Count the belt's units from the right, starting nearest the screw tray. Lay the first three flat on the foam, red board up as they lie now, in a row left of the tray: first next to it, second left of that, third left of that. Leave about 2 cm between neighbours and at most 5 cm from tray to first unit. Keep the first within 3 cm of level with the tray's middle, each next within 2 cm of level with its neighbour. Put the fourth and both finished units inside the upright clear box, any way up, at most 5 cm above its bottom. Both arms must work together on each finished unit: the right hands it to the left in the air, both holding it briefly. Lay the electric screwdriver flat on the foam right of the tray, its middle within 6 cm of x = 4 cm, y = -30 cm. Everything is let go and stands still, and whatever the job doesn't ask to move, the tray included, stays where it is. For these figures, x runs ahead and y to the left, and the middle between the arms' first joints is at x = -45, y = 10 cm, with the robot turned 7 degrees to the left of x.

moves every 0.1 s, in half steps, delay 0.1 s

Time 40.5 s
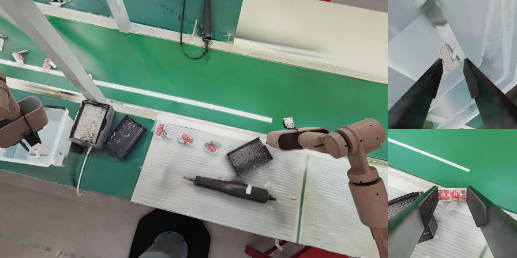C573 R570711310496594534599500513043e609652224 L363702298475594478437467430034e323616284

R504430491 L503420503e500476500
R503430493 L502422502e502478500
R502460498 L502456502
R500486502 L502488502
hold
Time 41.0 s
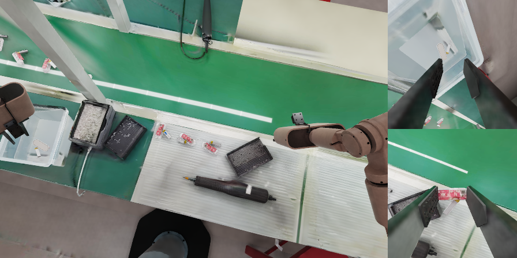C573 R571696308496594535599500513043e610645227 L363685299475595479436468430034e323609284

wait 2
R473488506502490502490e495494507
R397456525509466510490e478478530
R306410538517438519490e454454558
R235366527525418521490e431426577
R198336499530406522490e414402583
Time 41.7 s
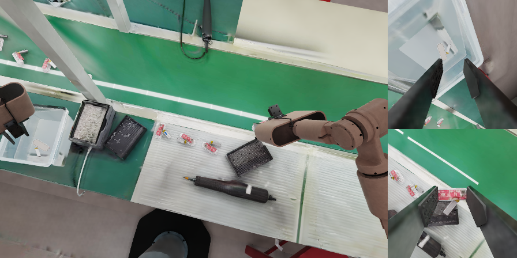C573 R550688312481591537593504537043e607641232 L363685299475595479436468430034e323609284

R319396490519444512490e444436550
R328396465519446510490e440430542
R275368430527424510490e418402547
R268360409529424512490e407392542
R327396414522442507490e424410526
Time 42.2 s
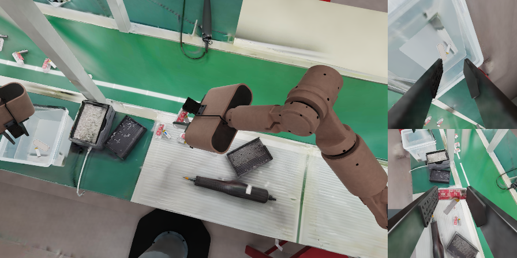C573 R489654305444578530546499589043e588619247 L363685299475595479436468430034e323609284

R401440443513466503490e452442513
R460476476504486501490e479476505
R493496495
hold
hold
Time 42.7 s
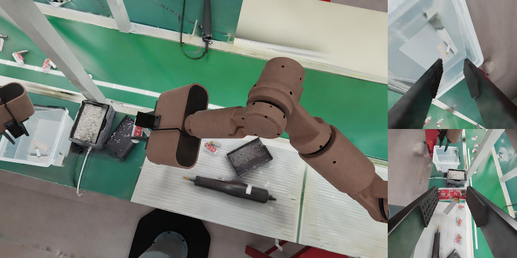C573 R464640293435573520519491598043e577607251 L363685299475595479436468430034e323609284

hold
L508502500499502496500e500502500
L531508499497508486500e500506500
L563514498496518474500e500510502
L593516495498524464500e500516500
L619512491500530453500e498522500
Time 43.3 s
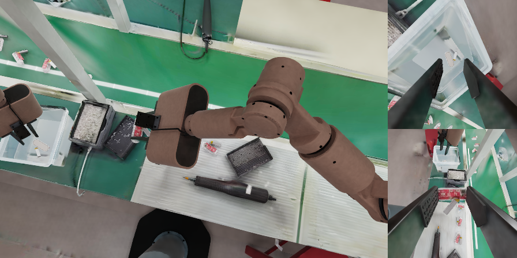C573 R464640293435573520519491598043e577607251 L373687299486597479427476436034e323611284

L641502488502536444500e498526498
L657486485504540438500e498528498
L664466483507540433500e498532498
L664446483513538429500e497534497
L660426484517534429500e497534495
